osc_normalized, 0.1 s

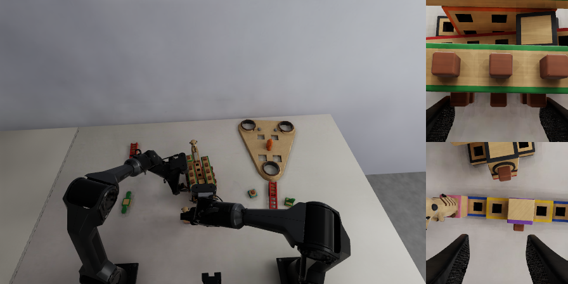R 176 3 124, 30 9 -95, 4 -100 -8, 51. L 348 91 67, 9 -48 -87, -98 -19 0, 77. Camera -96 -35 887, 62 0 -79, -3 -100 -3

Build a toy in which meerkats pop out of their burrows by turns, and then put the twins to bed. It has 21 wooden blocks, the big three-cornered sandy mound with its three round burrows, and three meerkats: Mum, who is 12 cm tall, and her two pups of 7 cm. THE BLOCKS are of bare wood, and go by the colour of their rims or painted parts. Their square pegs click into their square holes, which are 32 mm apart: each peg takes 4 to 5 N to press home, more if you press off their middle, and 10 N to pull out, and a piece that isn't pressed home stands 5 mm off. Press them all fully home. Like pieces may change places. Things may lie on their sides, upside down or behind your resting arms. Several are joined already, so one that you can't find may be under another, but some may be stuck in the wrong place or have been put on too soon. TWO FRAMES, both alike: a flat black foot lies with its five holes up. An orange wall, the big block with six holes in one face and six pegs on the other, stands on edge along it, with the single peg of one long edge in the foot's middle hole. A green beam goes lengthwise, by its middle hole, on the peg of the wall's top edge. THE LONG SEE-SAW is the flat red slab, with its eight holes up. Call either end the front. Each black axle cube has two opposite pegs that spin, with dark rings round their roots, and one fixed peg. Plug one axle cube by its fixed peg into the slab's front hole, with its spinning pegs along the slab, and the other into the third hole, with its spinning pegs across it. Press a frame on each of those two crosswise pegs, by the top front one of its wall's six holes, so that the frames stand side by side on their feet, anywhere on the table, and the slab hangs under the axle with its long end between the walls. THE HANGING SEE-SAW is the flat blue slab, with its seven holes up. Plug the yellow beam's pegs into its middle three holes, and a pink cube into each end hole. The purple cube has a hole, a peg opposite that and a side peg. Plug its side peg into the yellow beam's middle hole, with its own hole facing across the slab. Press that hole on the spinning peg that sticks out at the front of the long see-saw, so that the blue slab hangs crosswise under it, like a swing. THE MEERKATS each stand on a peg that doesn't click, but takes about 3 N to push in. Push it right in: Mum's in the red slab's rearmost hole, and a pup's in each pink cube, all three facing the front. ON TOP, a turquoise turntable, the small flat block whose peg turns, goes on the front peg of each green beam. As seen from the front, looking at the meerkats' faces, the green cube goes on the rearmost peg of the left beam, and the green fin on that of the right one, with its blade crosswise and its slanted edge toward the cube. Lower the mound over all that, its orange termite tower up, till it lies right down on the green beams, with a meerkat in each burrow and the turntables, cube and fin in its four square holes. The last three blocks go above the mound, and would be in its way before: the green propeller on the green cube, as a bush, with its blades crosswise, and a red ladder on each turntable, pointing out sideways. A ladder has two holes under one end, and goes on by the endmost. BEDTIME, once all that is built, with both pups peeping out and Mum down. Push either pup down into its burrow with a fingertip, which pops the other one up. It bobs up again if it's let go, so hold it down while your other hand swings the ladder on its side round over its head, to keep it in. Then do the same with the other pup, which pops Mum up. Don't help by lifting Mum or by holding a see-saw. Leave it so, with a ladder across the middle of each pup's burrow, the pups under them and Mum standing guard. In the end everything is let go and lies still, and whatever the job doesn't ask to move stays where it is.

[-0.002, -0.001, -0.010, -0.001, 0.005, 0.000, 0.01, 0.000, 0.000, 0.000, 0.000, 0.000, 0.000, 0.29]
